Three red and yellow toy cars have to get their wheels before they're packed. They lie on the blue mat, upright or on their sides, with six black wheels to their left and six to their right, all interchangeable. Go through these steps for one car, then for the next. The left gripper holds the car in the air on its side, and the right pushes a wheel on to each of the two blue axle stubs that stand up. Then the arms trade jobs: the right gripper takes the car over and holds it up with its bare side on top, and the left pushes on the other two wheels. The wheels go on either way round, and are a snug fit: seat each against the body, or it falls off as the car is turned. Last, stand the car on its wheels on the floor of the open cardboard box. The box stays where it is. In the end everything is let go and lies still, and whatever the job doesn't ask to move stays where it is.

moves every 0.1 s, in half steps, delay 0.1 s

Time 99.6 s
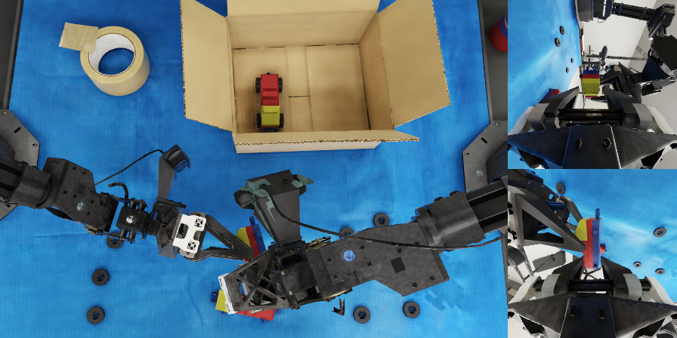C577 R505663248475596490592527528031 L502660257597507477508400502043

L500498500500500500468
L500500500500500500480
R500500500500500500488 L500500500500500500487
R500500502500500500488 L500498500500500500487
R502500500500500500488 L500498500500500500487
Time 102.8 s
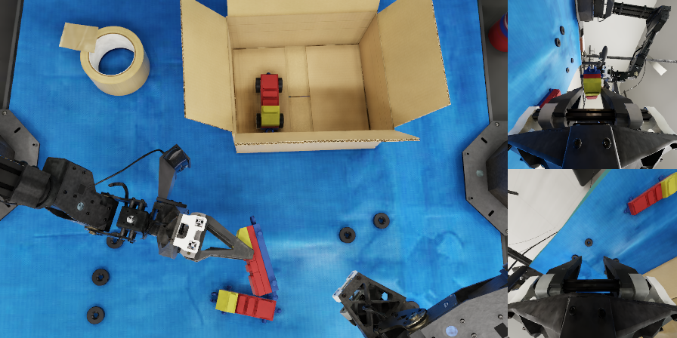C577 R547679234500600500421500561043 L502660257597507477508400502031

R510612497503494496500
R506590499
R506568499
R508556499
R510538501
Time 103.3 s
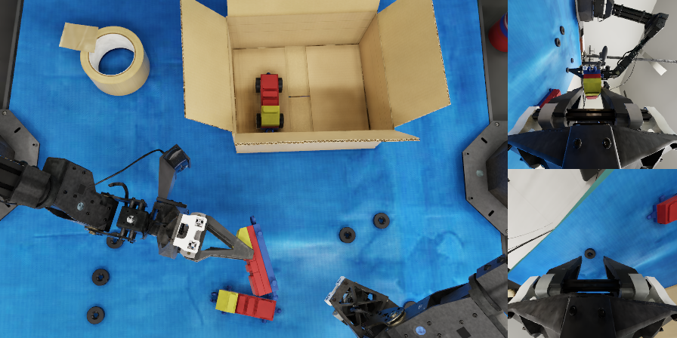C577 R547693233500600499420500561043 L502660257597507477508400502031

R510526501503498494500
R508518501
R508516501
R508516501
R508516501
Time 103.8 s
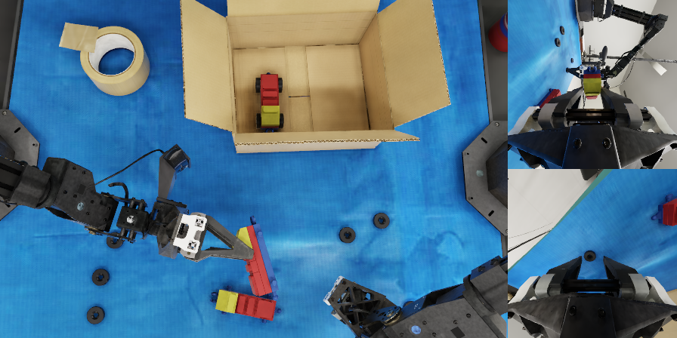C577 R547695234501600500420501560043 L502660257597507477508400502031

R506510501
R504506499
R504504499
hold
hold
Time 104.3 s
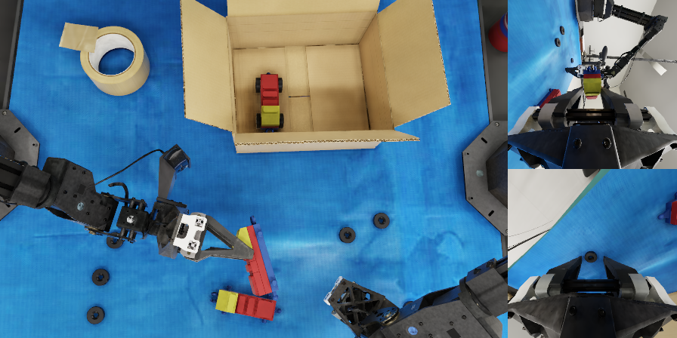C577 R548696234502600501420501560043 L502660257597507477508400502031

hold
hold
R500500502500500500473
R500500502500502500472
R500500500500500500484
R500500500500502500490
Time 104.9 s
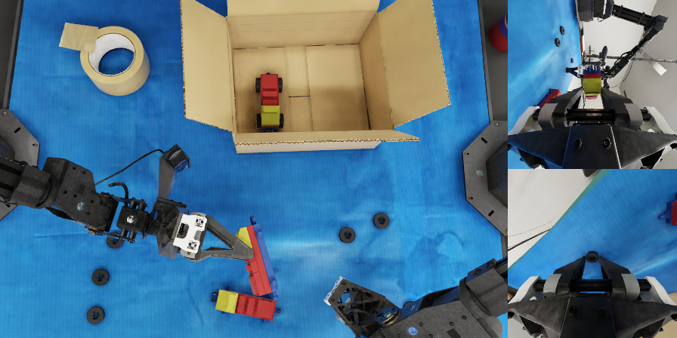C577 R548696234502600501420501560027 L502660257597507477508400502031

R500500502500502500490
R500500502500500500490
R500472500
R500446502
R492398501
R480358499
R464340509497502506490
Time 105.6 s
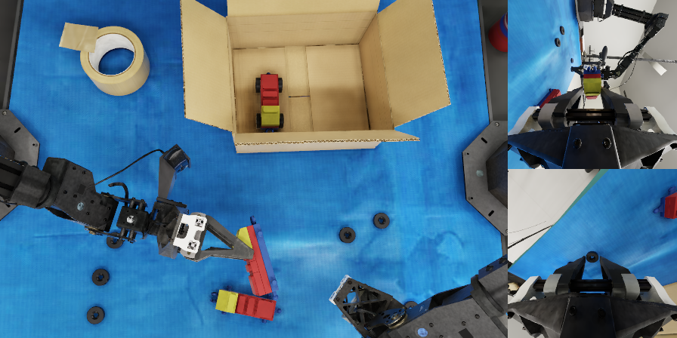C577 R549684234505600502420502559027 L502660257597507477508400502031

R451338522497504506490
R426354542495506505490
R408368556495506507490
R387398573495506509490
R376424582497506510490
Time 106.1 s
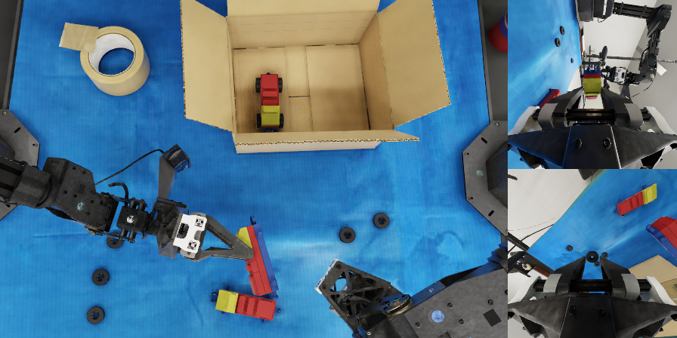C577 R535656243503600500420502560027 L502660257597507477508400502031

R371448587497502510490
R371458587496500512490
R385468577496500512490
R398476569498500512490
R429492547499500510490
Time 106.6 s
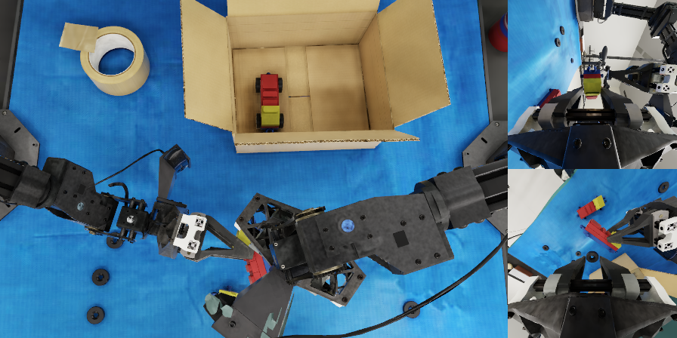C577 R510650260497600499420499560027 L502660257597507477508400502031

R454504530499500508490
R474500513499500506490
R483494508
R487486504499500506490
R489486505499500506490
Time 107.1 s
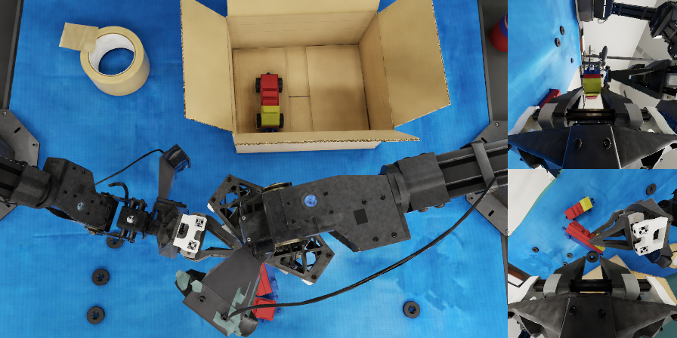C577 R505653263496600499419498559027 L502660257597507477508400502031

R489486505
R491486505
R493488507
R495490505
R498492502
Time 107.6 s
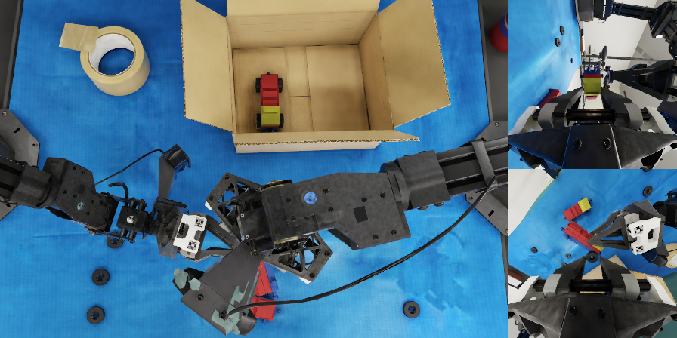C577 R504652264495600499420496559027 L502660257597507477508400502031

R498492500
R500496500
R500496500
hold
R502504500
R502508498
R506514499
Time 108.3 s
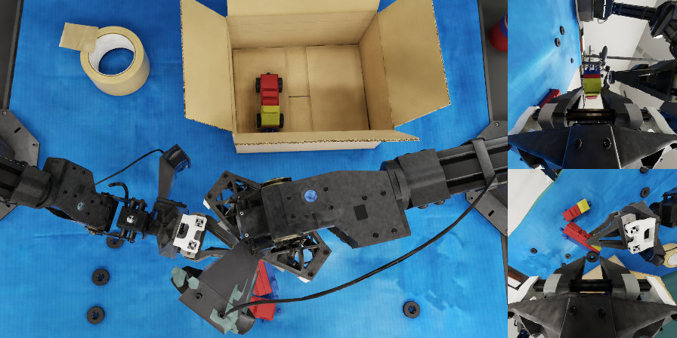C577 R503651263493600498420496559027 L502660257597507477508400502031

R510516501
R508510501
R508506501
R506504501
R506502499
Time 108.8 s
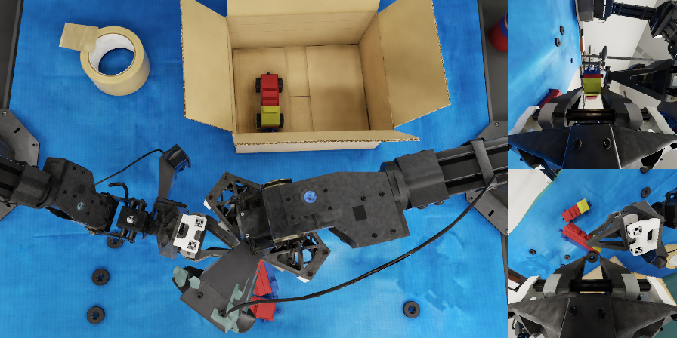C577 R504653264494600499420496559027 L502660257597507477508400502031

R506502501
R506502501
R504502499
hold
hold
hold
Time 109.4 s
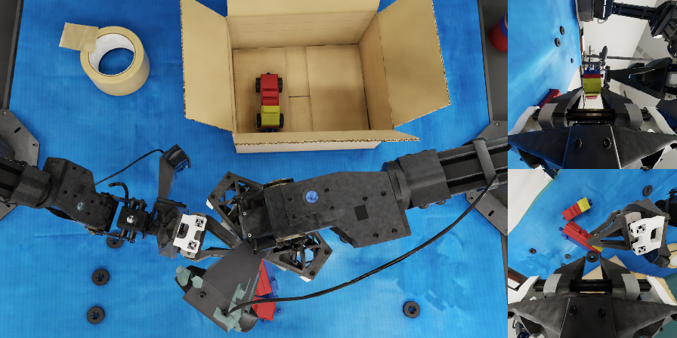C577 R504654264494600499420496559027 L502660257597507477508400502031

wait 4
R500504500
R500510500
R498514500
R498516498
R498518500
R498520500
R498514500
